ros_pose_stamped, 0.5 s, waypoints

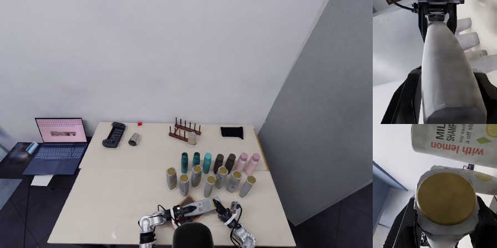R 273 -119 126, 74 62 26, 28 8 -96, 36. L 245 -17 125, 24 -97 -3, 27 9 -96, 39. Camera -43 44 1009, 69 -4 -72, -4 -100 2
right_pose: {position: {x: 0.2728, y: -0.1194, z: 0.1256}, orientation: {x: -0.565, y: 0.222, z: -0.378, w: 0.699}}
right_gripper: {position: 0.0361}
left_pose: {position: {x: 0.2446, y: -0.0170, z: 0.1252}, orientation: {x: 0.018, y: 0.716, z: -0.674, w: 0.182}}
left_gripper: {position: 0.0392}

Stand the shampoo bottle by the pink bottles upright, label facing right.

right_pose: {position: {x: 0.2730, y: -0.1197, z: 0.1254}, orientation: {x: -0.564, y: 0.222, z: -0.378, w: 0.699}}
right_gripper: {position: 0.0146}
left_pose: {position: {x: 0.2447, y: -0.0169, z: 0.1256}, orientation: {x: 0.018, y: 0.716, z: -0.674, w: 0.181}}
left_gripper: {position: 0.0763}
